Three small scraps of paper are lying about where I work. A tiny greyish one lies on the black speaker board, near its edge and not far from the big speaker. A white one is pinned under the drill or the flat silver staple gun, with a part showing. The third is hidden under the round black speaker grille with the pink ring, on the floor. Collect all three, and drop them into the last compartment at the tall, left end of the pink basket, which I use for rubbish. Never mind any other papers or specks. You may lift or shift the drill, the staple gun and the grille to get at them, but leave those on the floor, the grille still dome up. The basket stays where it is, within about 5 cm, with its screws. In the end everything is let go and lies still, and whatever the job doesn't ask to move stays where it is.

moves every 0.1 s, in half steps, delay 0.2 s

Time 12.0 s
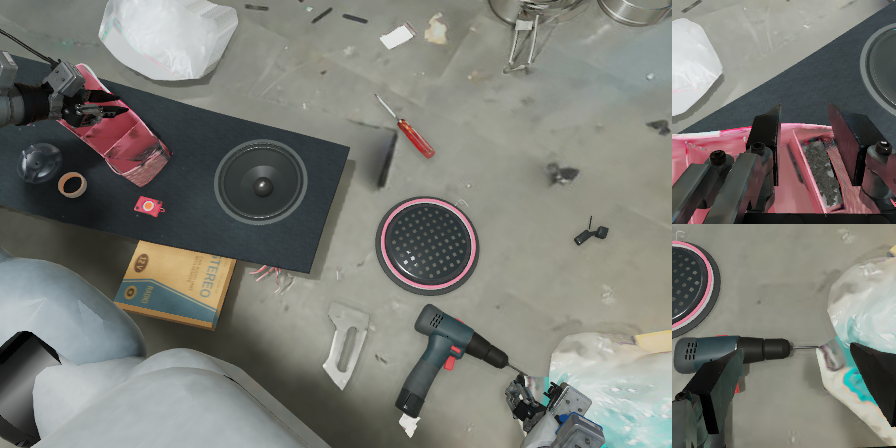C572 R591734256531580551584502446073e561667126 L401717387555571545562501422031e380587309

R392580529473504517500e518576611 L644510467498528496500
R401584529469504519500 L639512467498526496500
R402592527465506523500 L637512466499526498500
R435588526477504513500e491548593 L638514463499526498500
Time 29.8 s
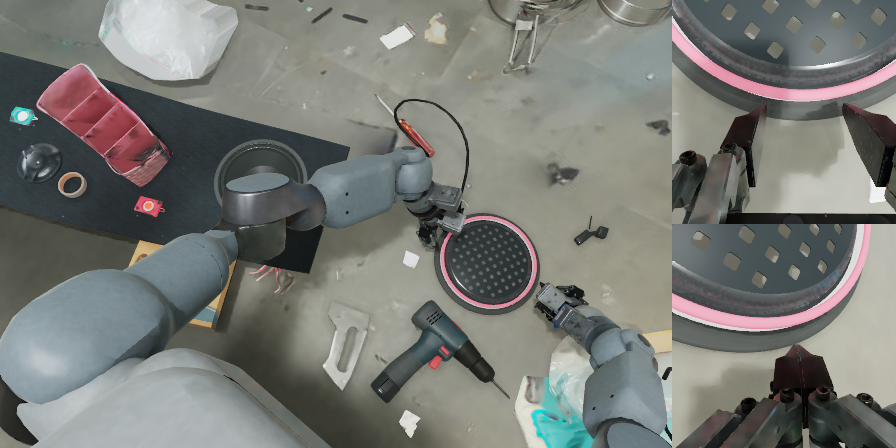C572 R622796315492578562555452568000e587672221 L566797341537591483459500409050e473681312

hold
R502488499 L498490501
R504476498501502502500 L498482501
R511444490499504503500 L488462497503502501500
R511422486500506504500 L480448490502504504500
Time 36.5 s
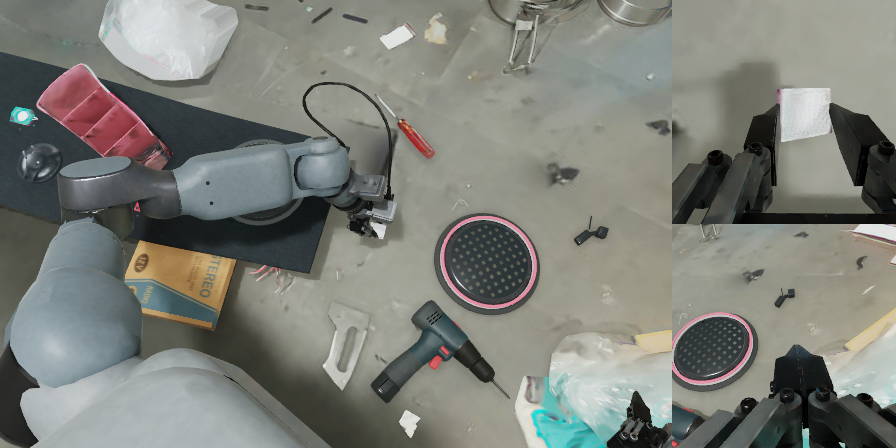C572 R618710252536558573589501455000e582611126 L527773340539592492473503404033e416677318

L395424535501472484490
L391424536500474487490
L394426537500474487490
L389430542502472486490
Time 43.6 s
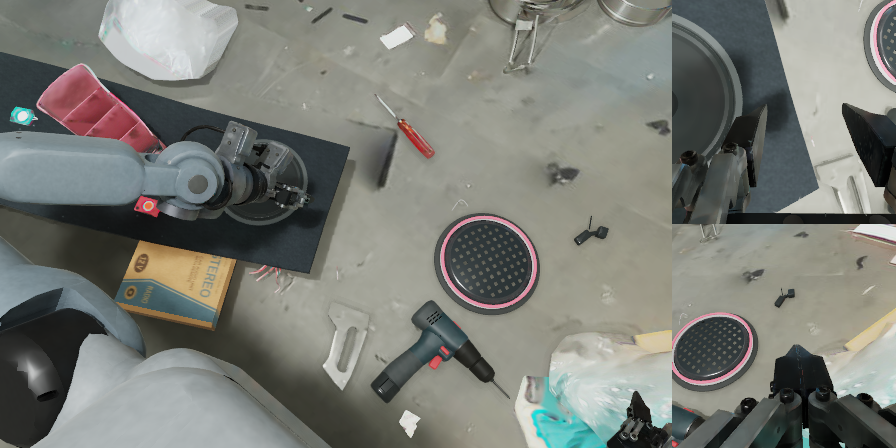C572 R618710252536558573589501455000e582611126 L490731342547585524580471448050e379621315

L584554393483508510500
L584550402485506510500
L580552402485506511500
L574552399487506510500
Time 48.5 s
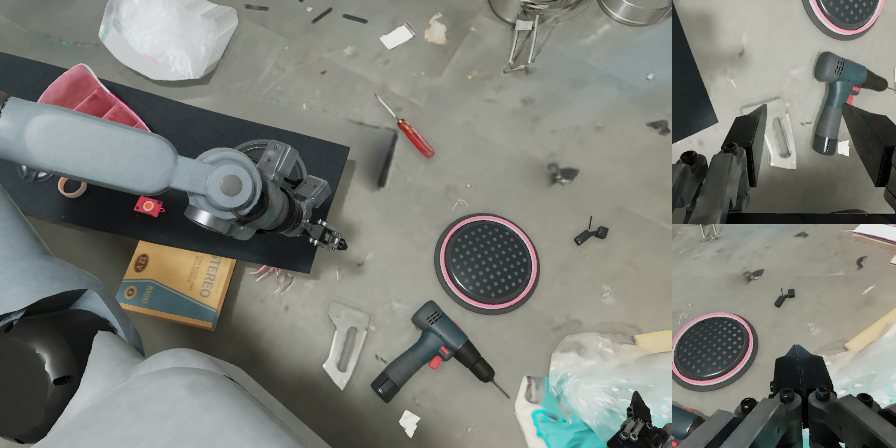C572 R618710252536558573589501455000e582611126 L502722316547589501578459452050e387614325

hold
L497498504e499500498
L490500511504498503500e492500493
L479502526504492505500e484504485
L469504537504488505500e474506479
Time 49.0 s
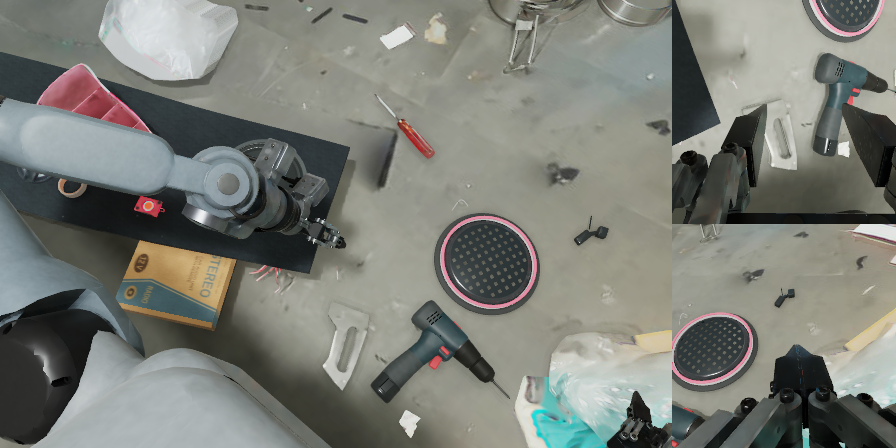C572 R618710252536558573589501455000e582611126 L502721316547588501578459452050e386614324

L459508544504486505500e468510471
L453512547505484506500e464518466
L453514545505482506500e463530464
L457516536503484505500e464540462
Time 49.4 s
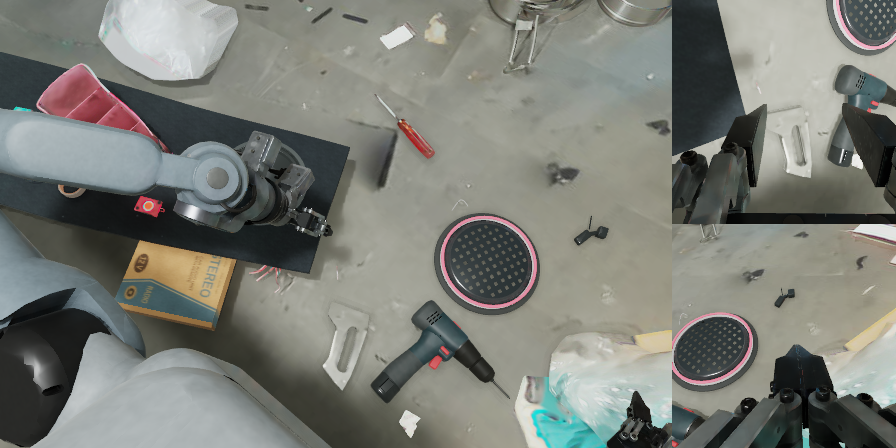C572 R618710252536558573589501455000e582611126 L494723323543590508583464458050e381616319

L466520525500484504500e469548464
L476524514497486504500e477562465
L497526499496488500500e486580471
L518526487495492498500e499584480
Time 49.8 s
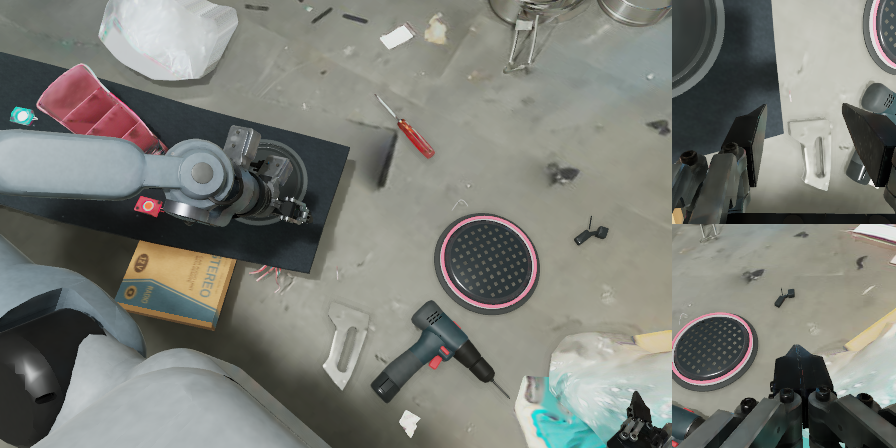C572 R618710252536558573589501455000e582611126 L486727329537592513589469467050e375624312

L534522479494498496500e510584489
L550522470494504496500e523584498
L561518464496508497500e535582508
L573512458496512497500e545578516
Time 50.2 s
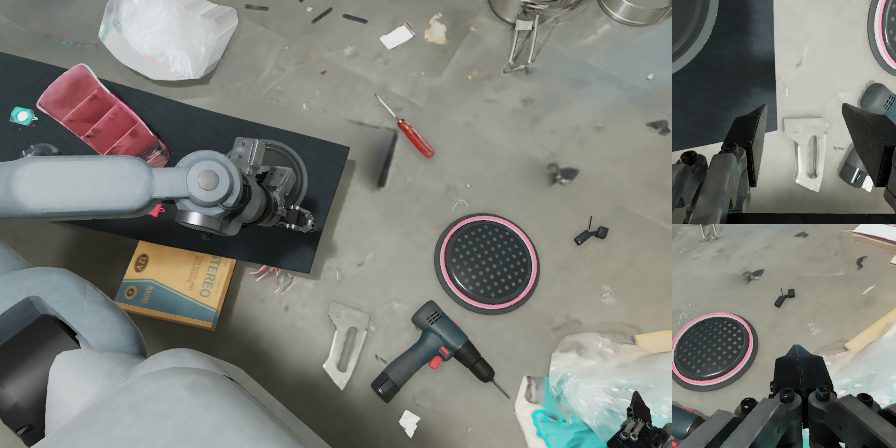C572 R618710252536558573589501455000e582611126 L489732326537592511590467472050e375640308

L579504456498516496500e555570523
L578498459500518496500e558558528
L572496461501518497500e561546531
L566494466504518500500e561538531
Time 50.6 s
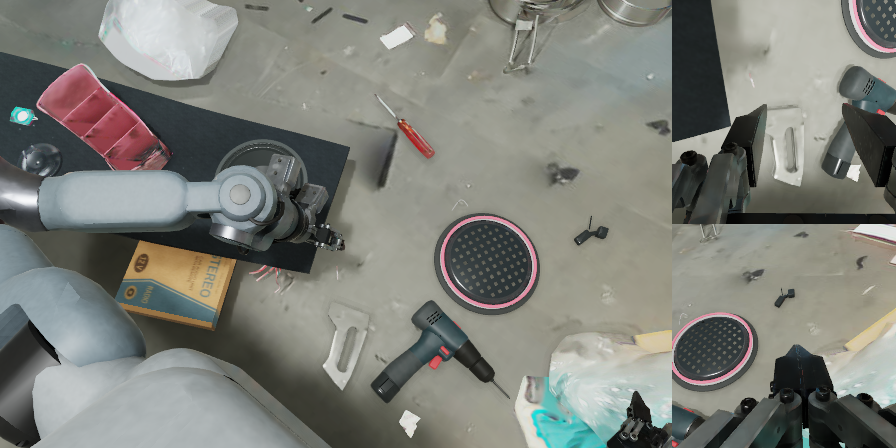C572 R618710252536558573589501455000e582611126 L503735317540592505587464465050e384655311

L558492472506518499500e557528531
L546490476506516499500e545518525
L533494485504512500500e535512519
L520496491503508501500e521506512
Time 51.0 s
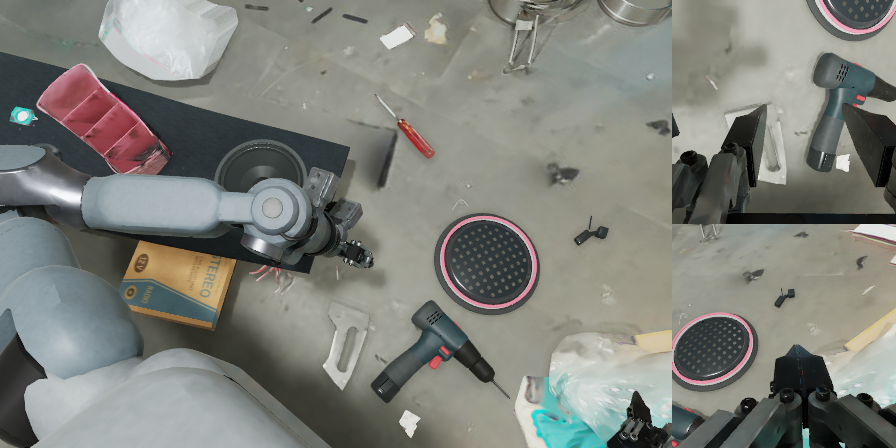C572 R618710252536558573589501455000e582611126 L515734310541591503582465454050e394662316

L507498501e510502506
L504498503
hold
hold
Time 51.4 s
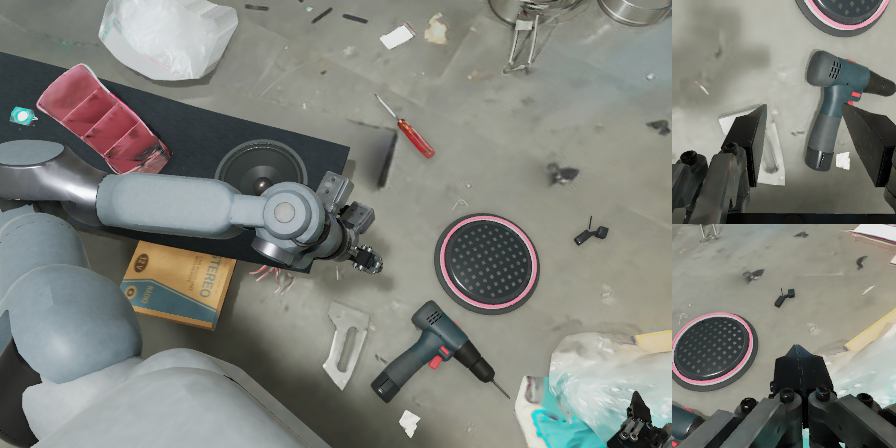C572 R618710252536558573589501455000e582611126 L518733309540591502580466450050e399664319

hold
L505508491
L510514480498500501500
L520534453494502505500
L526550434493502508500
L537564411489504510500
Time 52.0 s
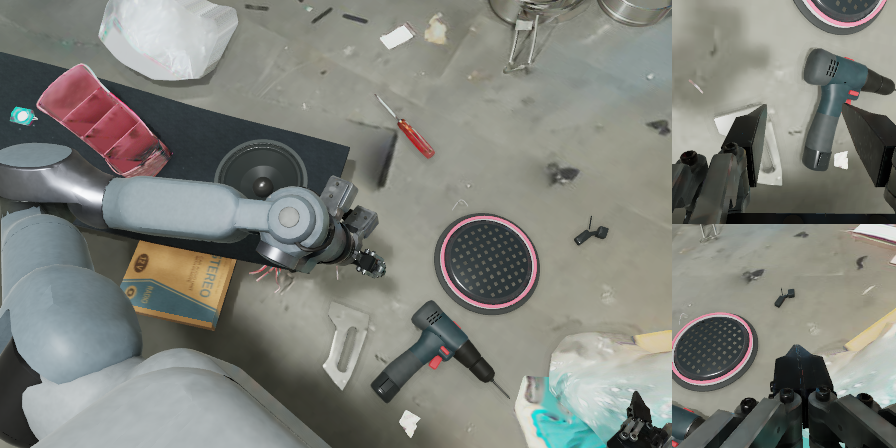C572 R618710252536558573589501455000e582611126 L520735306540592501580466450050e402667318

L543572400487504510500
L545580394488504512500
L542582393488504512500e586554477
L541582392486504513500e586544477
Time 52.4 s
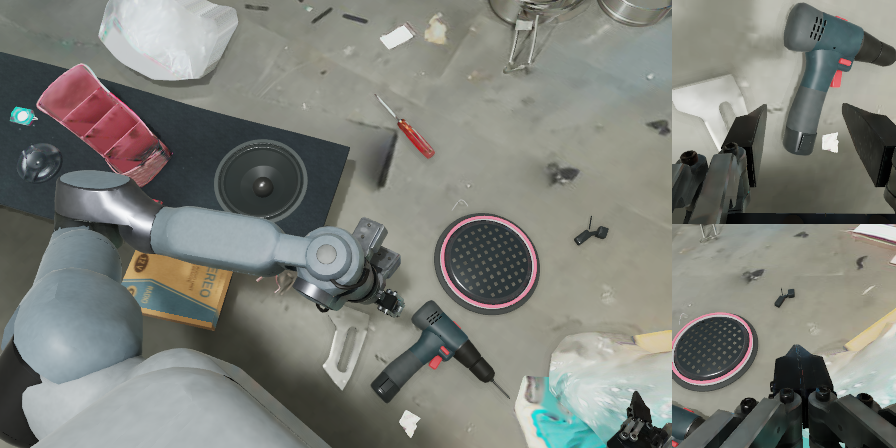C572 R618710252536558573589501455000e582611126 L527745291535594495580467450050e413679315

L543580400488504512500
L543582400488504512500
L537586401489504514500
L523592400497502517500
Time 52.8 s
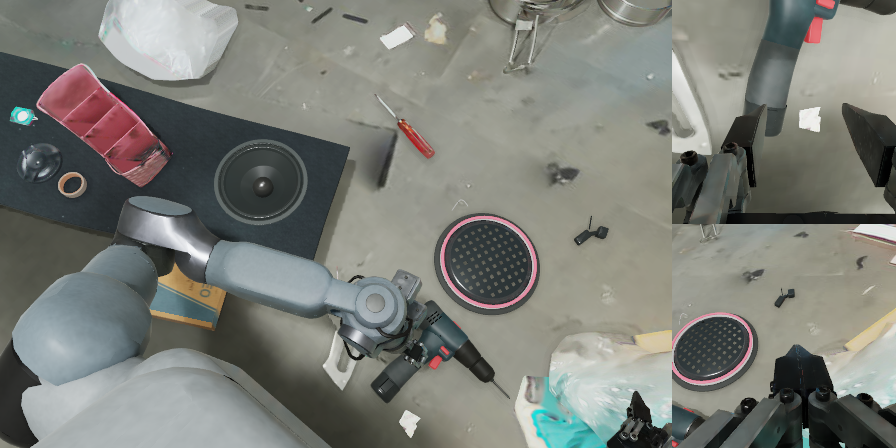C572 R618710252536558573589501455000e582611126 L538762266526595484581470450050e433691307

L514598403505500520500e590526448
L494592412515500522500e590518448
L486584438526500523500
L486560460523500516500
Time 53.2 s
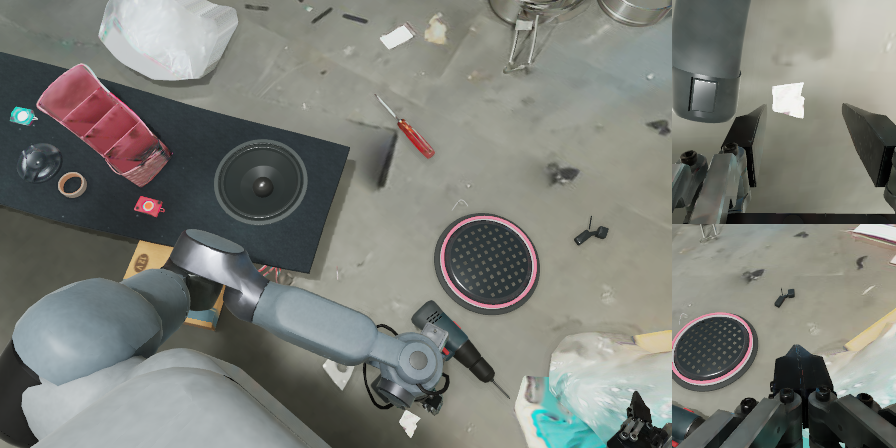C572 R618710252536558573589501455000e582611126 L543779246514598484584479450050e450698296

L484540472514500511500
L486522493508498507500e521496497
L496508495e514494507
L503500505
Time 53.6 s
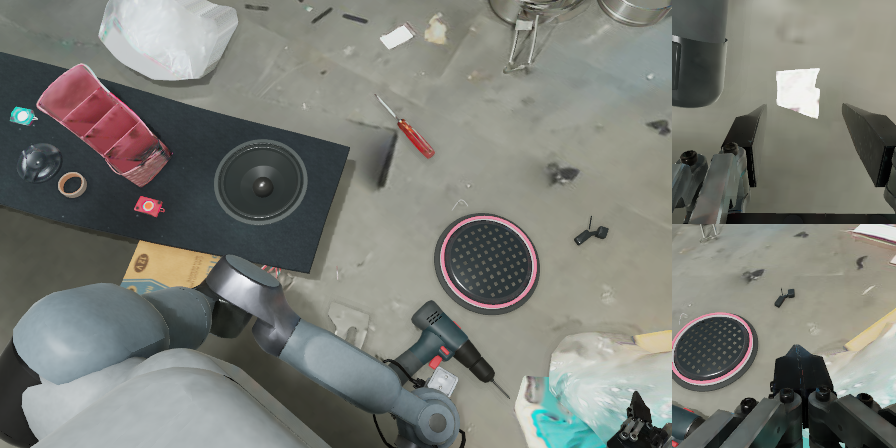C572 R618710252536558573589501455000e582611126 L540790238504600497585494448050e461700288

hold
hold
hold
L502510499
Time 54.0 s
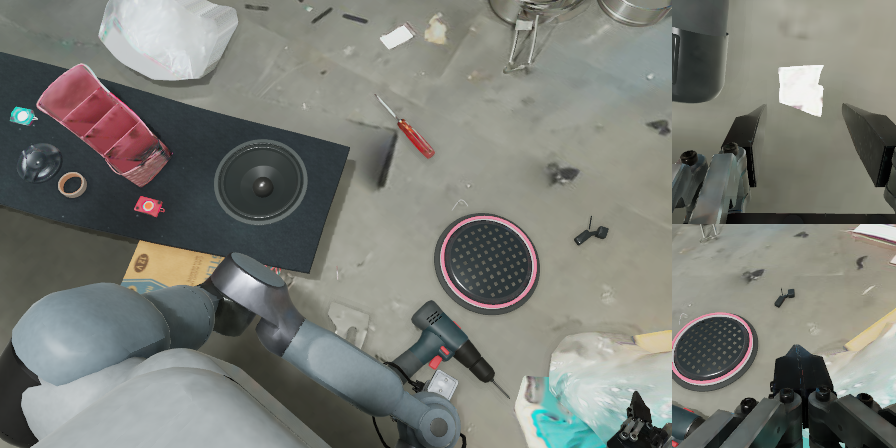C572 R618710252536558573589501455000e582611126 L540790238504600498585496448050e462699288

L503522496502500504500
L499534498503500505500
L501534497503500505500e527494496
L496532500e524492500
L502524504504500503500
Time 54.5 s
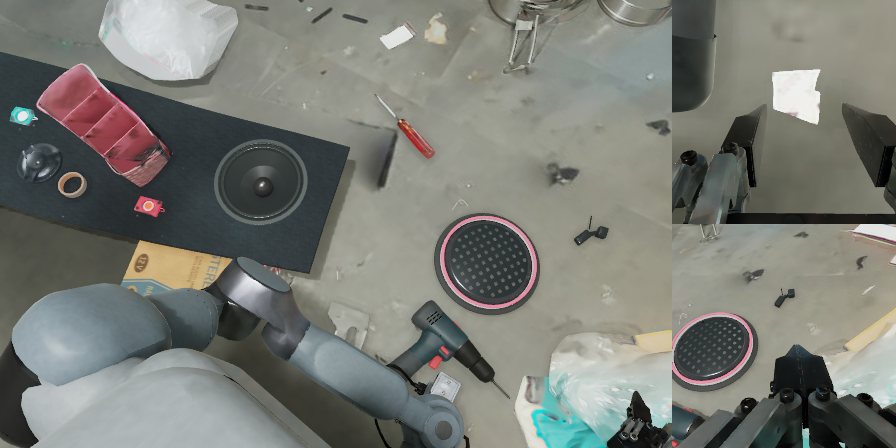C572 R618710252536558573589501455000e582611126 L541793238503600498586497448050e465699286

L499520503
L500516500
L498512501
L496512497e509496505
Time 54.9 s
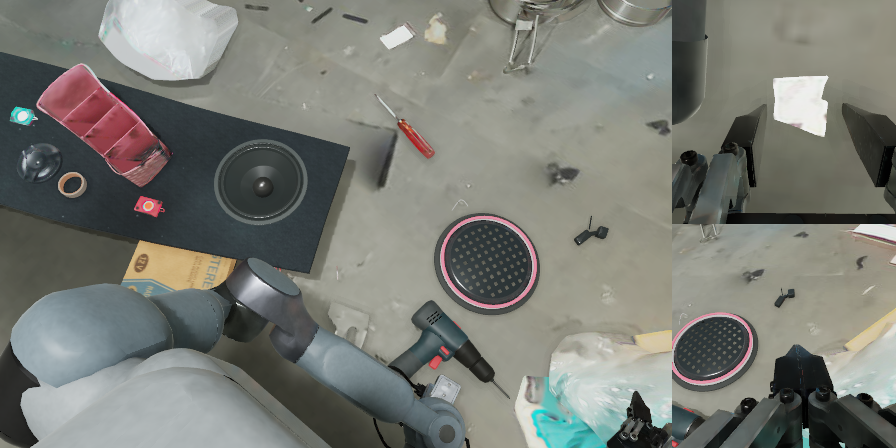C572 R618710252536558573589501455000e582611126 L541799238500600500586499449050e468698286

L496512495e512494506
L501506502502502499473
L502504504502500499473
L499504503500500500480
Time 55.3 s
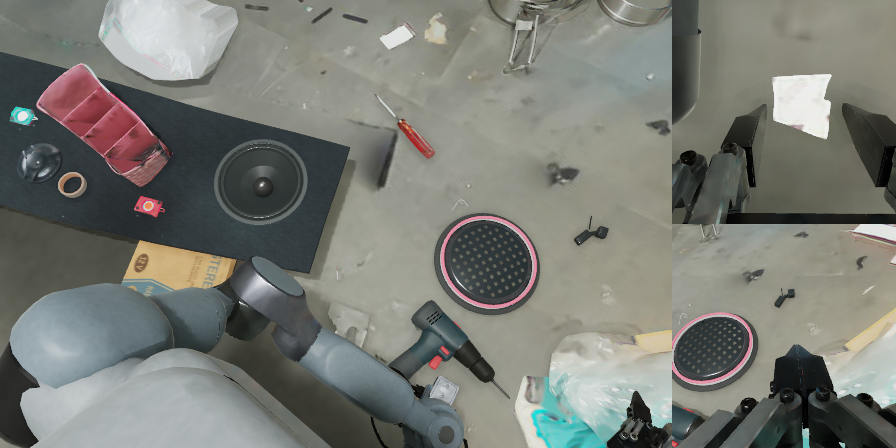C572 R618710252536558573589501455000e582611126 L541801237500600499586499449047e469698286

L498500501500500500488
L498500501500500500488
L496500502501500502488
L498496501
L498492501
L500494500
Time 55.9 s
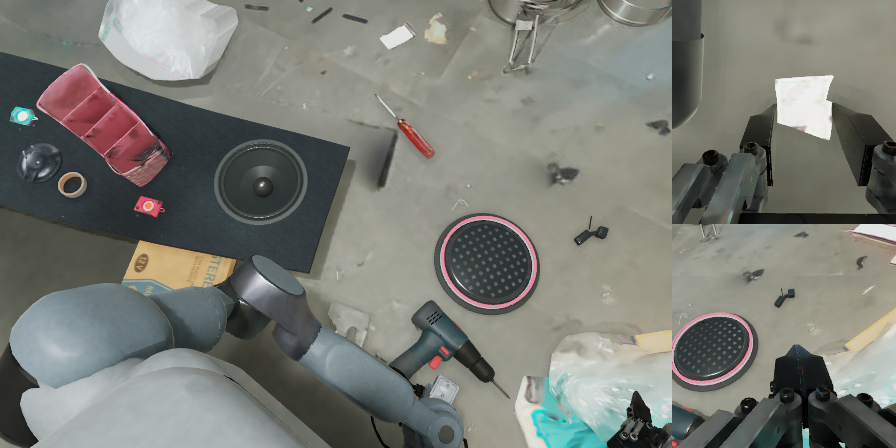C572 R618710252536558573589501455000e582611126 L540800238500600500586500449036e469698287

L502496499
hold
hold
L502486504496500495490
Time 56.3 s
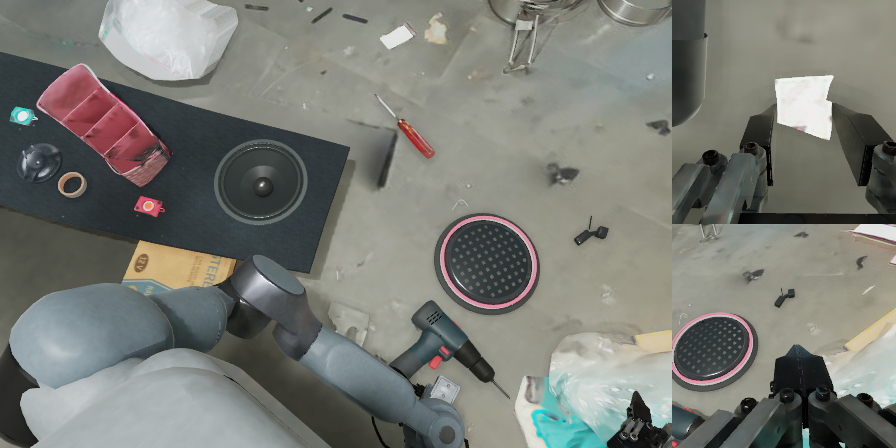C572 R618710252536558573589501455000e582611126 L540800238500600500586500448036e469697288

L506474508492502493490
L514446520482502486490
L520420528475504481490
L514398558475504476490
L508386572475502472490
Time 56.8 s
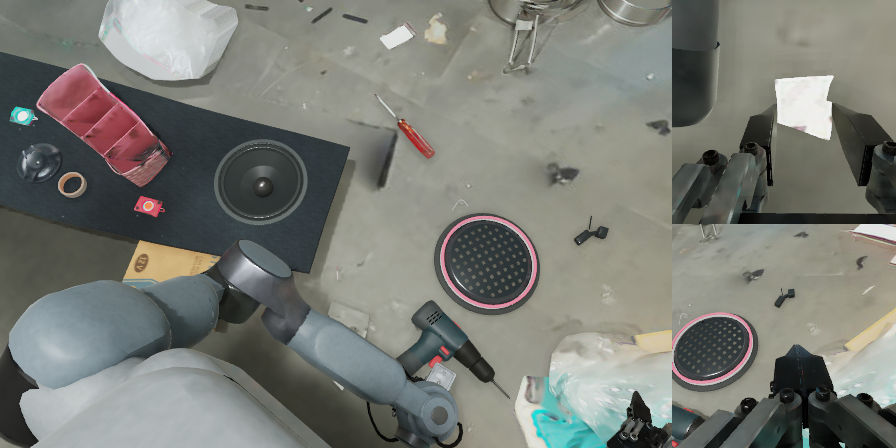C572 R618710252536558573589501455000e582611126 L541795239504600493585493448036e465697293

L489398594493500477490
L474414603510498484490e423448572
L463424599514498487490
L457432609515498489490
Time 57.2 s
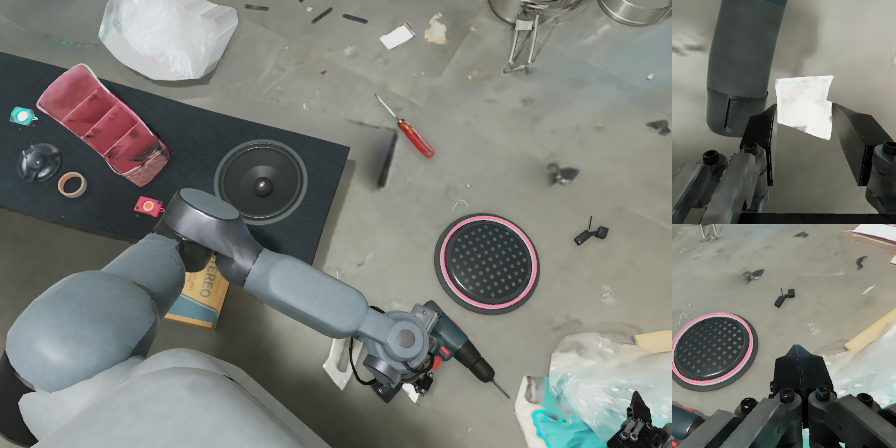C572 R618710252536558573589501455000e582611126 L539774258520596482582473449036e445687312

L454436613515496489490
L457434609514496487490
L455436610514498487490
L455436610516498488490
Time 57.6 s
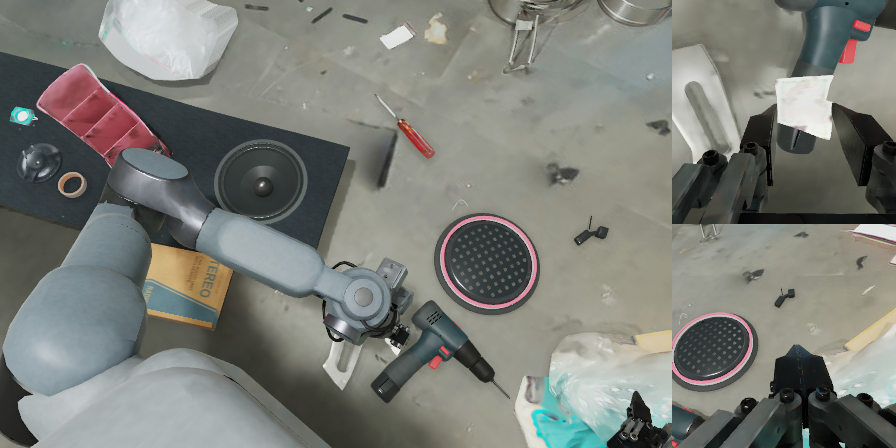C572 R618710252536558573589501455000e582611126 L530762280528596492581473449036e428675323

L450438610516496488490
L446438605515498489490
L437442605515496489490
L434444604515496489490
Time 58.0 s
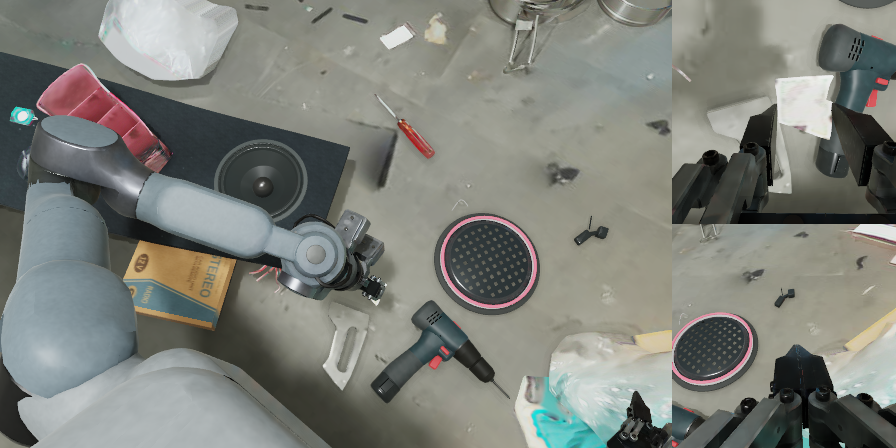C572 R618710252536558573589501455000e582611126 L519750303535594503580471448036e409660327

L423448599515496490490
L418452597515496490490
L409456588514498493490
L402462587512498497490
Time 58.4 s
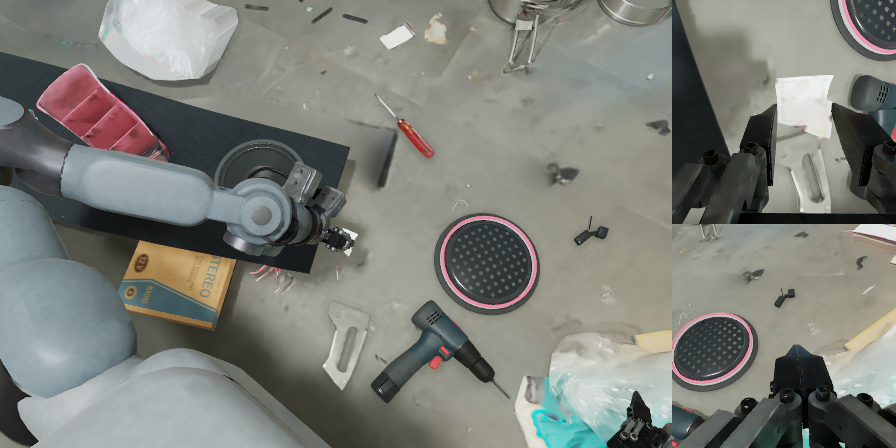C572 R618710252536558573589501455000e582611126 L507741323542590513580471447036e391643324

L396464580510498502490
L391468583510498506490
L388470580510498506490
L386470581510498506490
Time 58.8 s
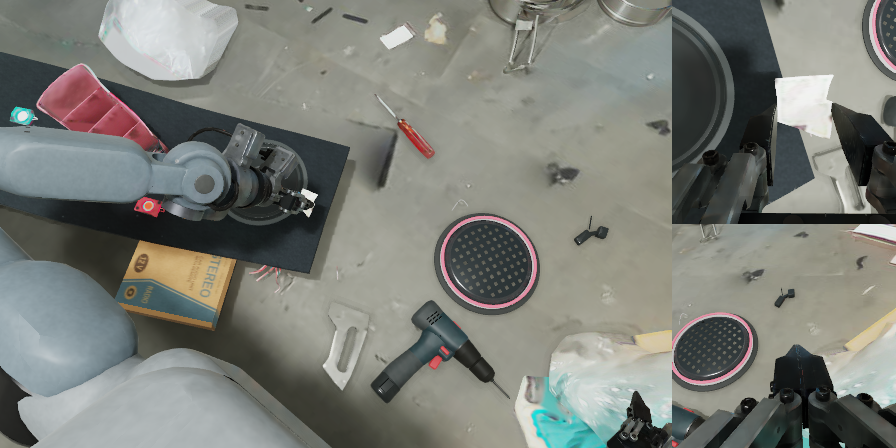C572 R618710252536558573589501455000e582611126 L486731342544587522580473446036e376619313

L378476574510498506490
L374478571508496507490
L369484565508496507490
L367484561508498507495e501432464
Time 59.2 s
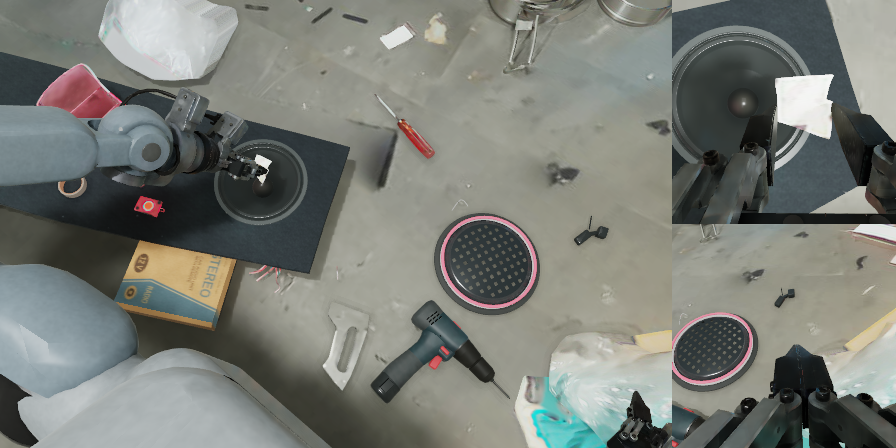C572 R618710252536558573589501455000e582611126 L467725355542587527580479444036e370605304

L363488556506496508500e506438471
L362486559509496509500
L500500500500500500500
L500500500500500500500
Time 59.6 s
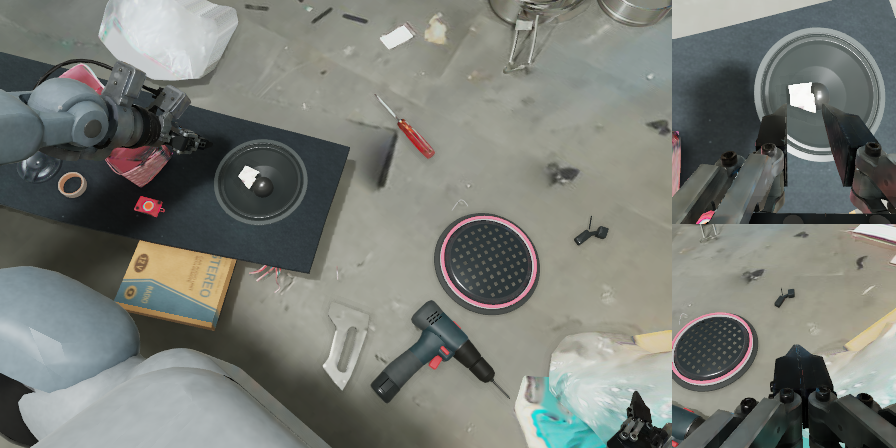C572 R618710252536558573589501455000e582611126 L439720369538586533582485444024e369592295

L510496493500506496500
L467496518
L496502500
hold
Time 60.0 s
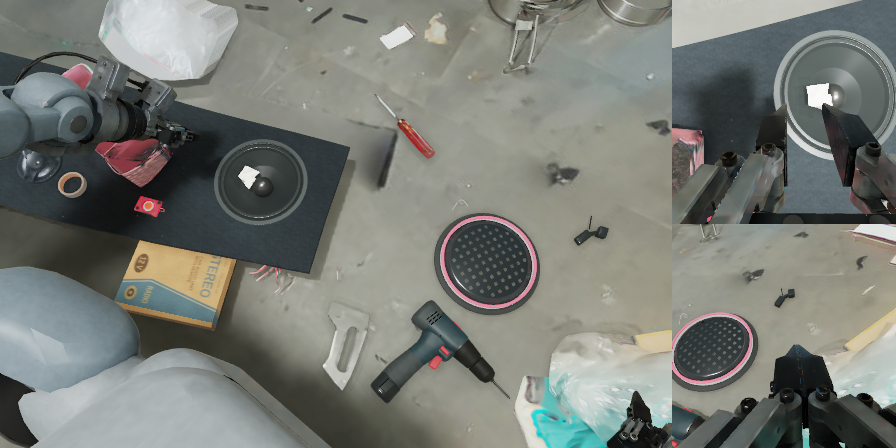C572 R618710252536558573589501455000e582611126 L436720370538586534582486444024e369590294

hold
L505512497499500503504
L511524495498498505500
L526550490495496509517
L538570486494496512515
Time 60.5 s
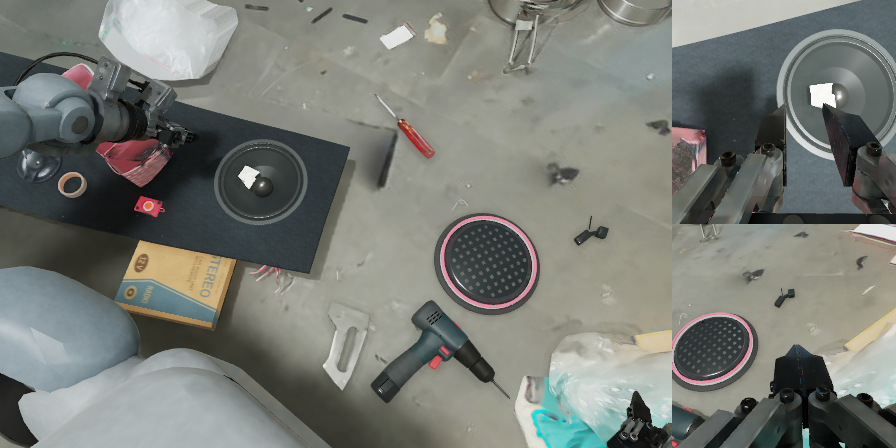C572 R618710252536558573589501455000e582611126 L436720371537586535582487445024e369590294

L555596480493496514521
L559610481493492517514
L558600481492492515508
L546584489493494514500
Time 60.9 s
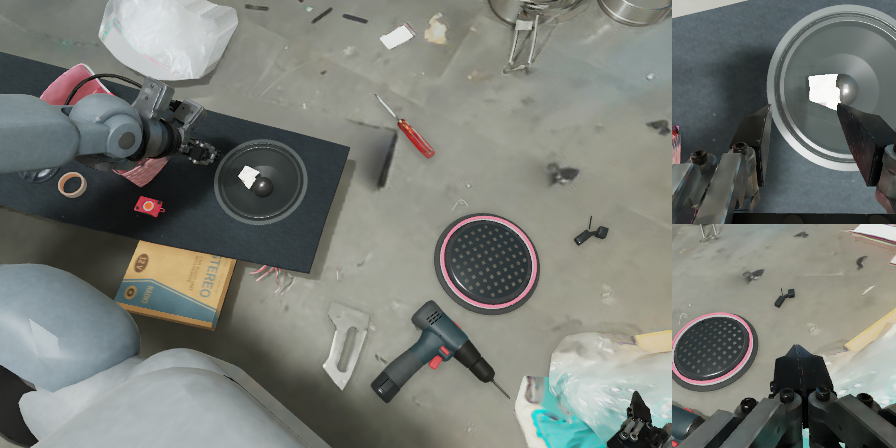C572 R618710252536558573589501455000e582611126 L442734369528590534585493448043e371602304

L528556498496496511500
L517536499496496506500
L502514504
L502504504
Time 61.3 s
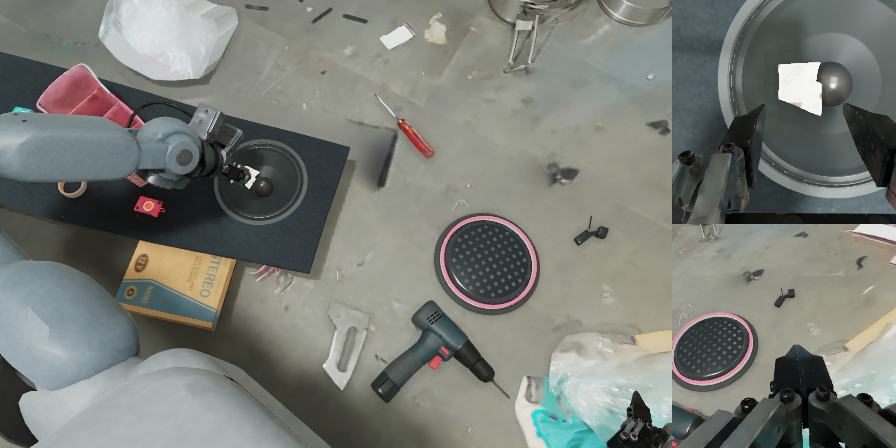C572 R618710252536558573589501455000e582611126 L452752365517594530588499452051e377622315

L498500505
L497500504
L499498503
hold
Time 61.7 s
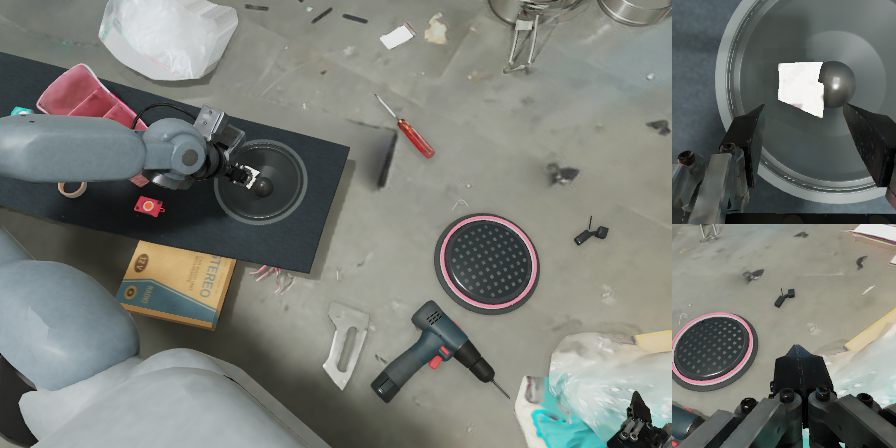C572 R618710252536558573589501455000e582611126 L452753365516594529588500453051e377623315

L502506504
L503514507
L504526509
L502530510500498500500
L502530508
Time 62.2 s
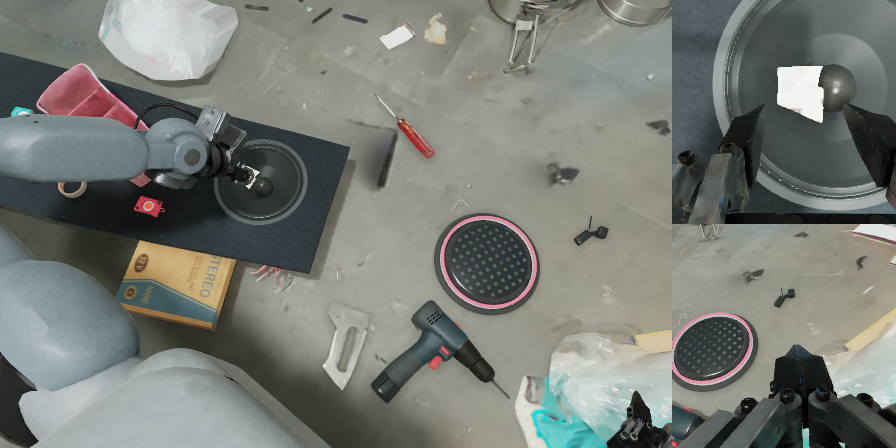C572 R618710252536558573589501455000e582611126 L453755366516594530588500453051e378625316

L500522504
L500518504
L500516504
L499516503
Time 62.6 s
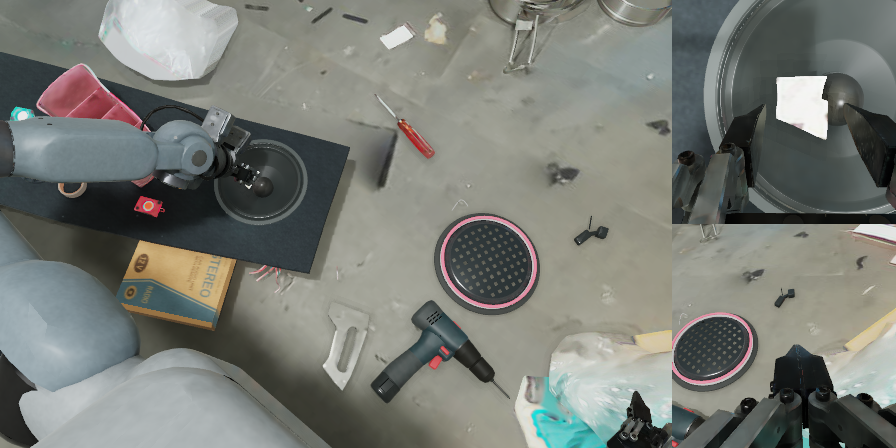C572 R618710252536558573589501455000e582611126 L454759368516594530589500454051e380629318

L498512501
L499510498
L499512498
L497514499
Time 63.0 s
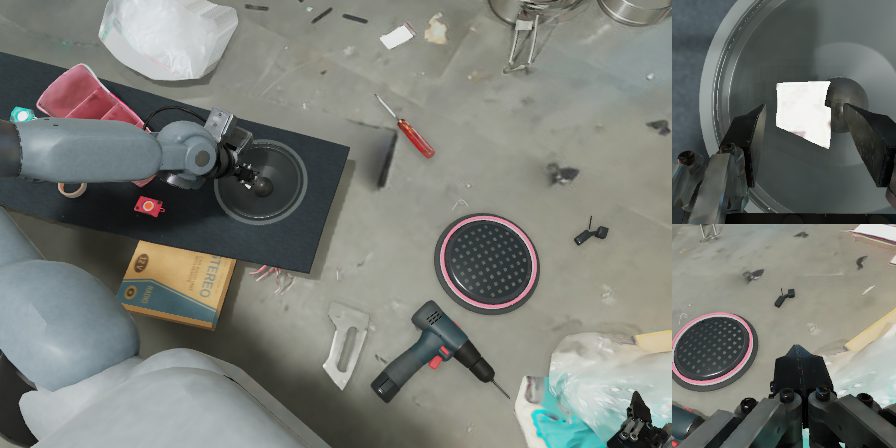C572 R618710252536558573589501455000e582611126 L455761369516594530589500454051e381631318

L496512497
L496508497
L496506497
L496506495
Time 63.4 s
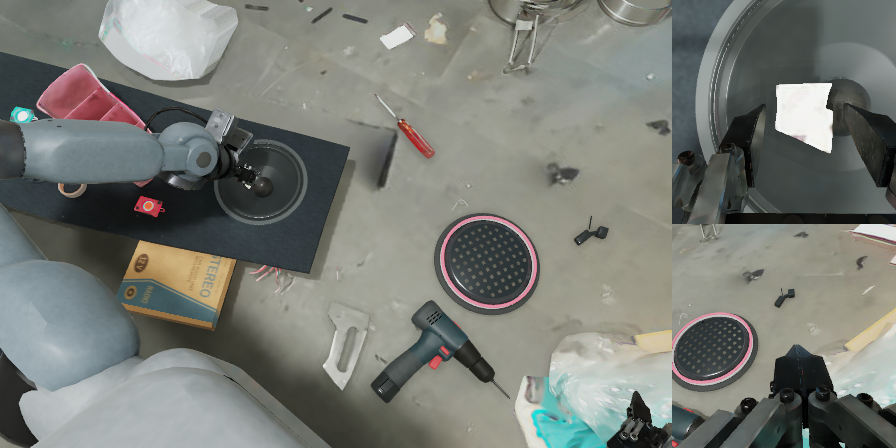C572 R618710252536558573589501455000e582611126 L455763369516594530589500454051e381632318

L496506495
L496506495
L497506495
L497506495
L496506495
L496506495
L496506495
L496506495
L496506495
L496506495
L496506495501498502472
L496506495501498502472
L500506491498500501480
L499506489496500500492
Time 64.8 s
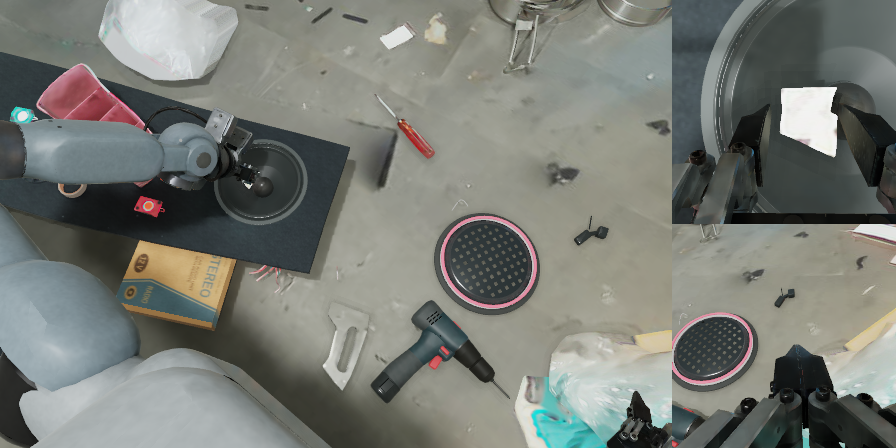C572 R618710252536558573589501455000e582611126 L454763370515594531589501455038e381632318

L499506489498500501492
L498506490498500501492
L498502490
L499498489
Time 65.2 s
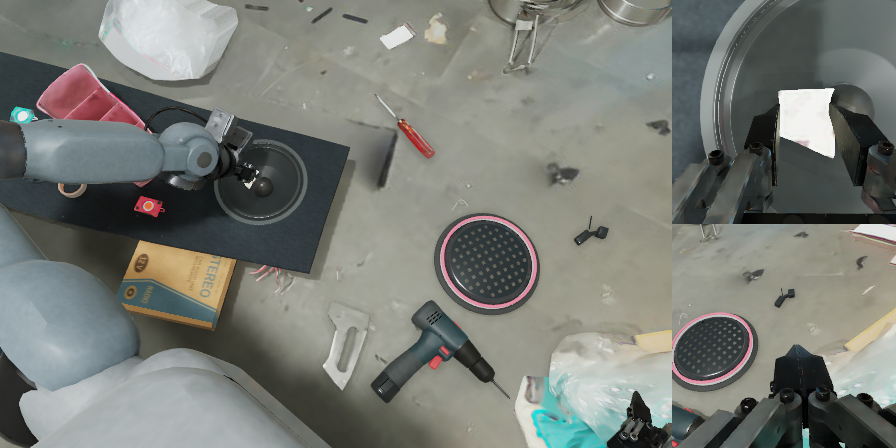C572 R618710252536558573589501455000e582611126 L455763370515594531589500455032e381632318

L498498490
L499498494
L500498496
hold
hold
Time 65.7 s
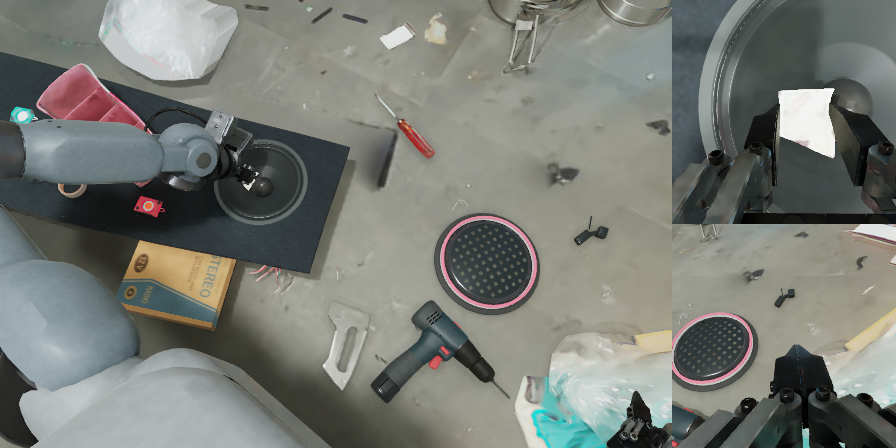C572 R618710252536558573589501455000e582611126 L454763369515594530589500455032e381632318

hold
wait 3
L498488501
L498476501
L491444504
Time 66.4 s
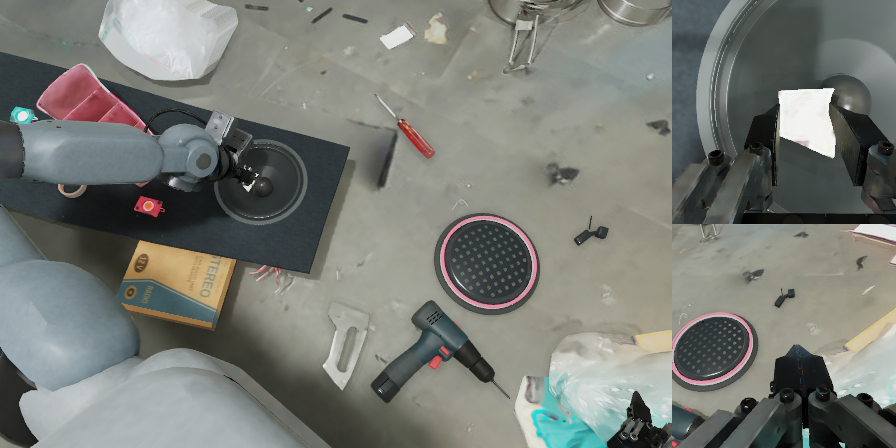C572 R618710252536558573589501455000e582611126 L454762368515594530589500455032e381631318

L487416510
L465400534510502493490
L450398548515506490490
L423410566520504491490
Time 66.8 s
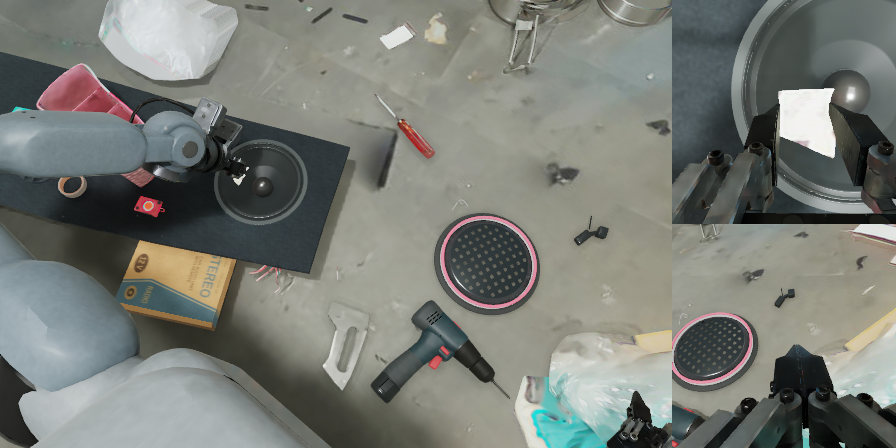C572 R618710252536558573589501455000e582611126 L450751369515594530589500455032e377622315

L417424573521504488490
L403434575522504490490
L396438579520502491490
L395438577520502491490
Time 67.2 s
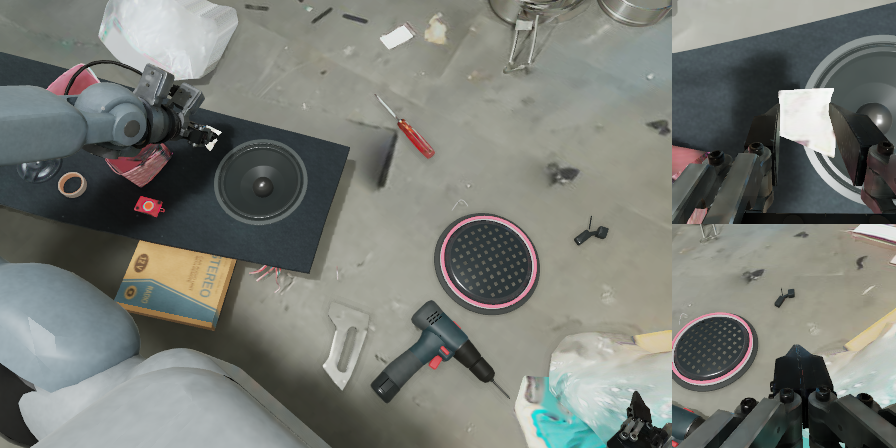C572 R618710252536558573589501455000e582611126 L437733382525587542587498451032e371605305

L391438578523502491490
L383444571524504491490
L379446567523504489490
L366458553514500496490
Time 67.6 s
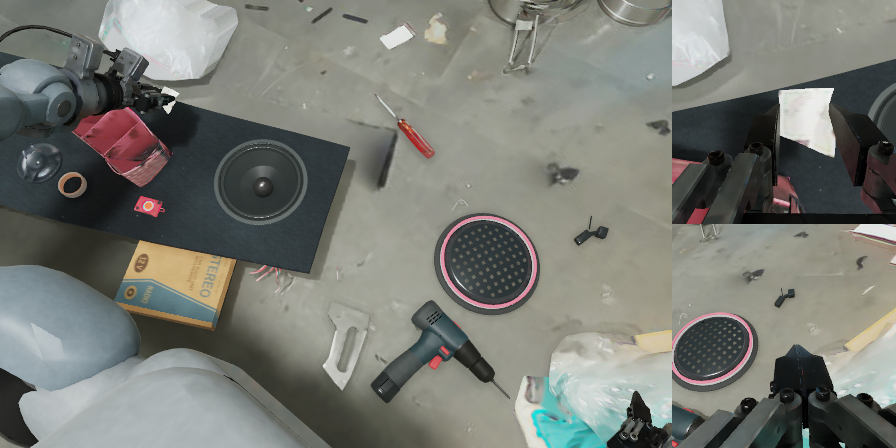C572 R618710252536558573589501455000e582611126 L418721396534578553585498448032e370595299

L360466545507500501490
L360484522506500499490
L355502503506500499490
L377526479
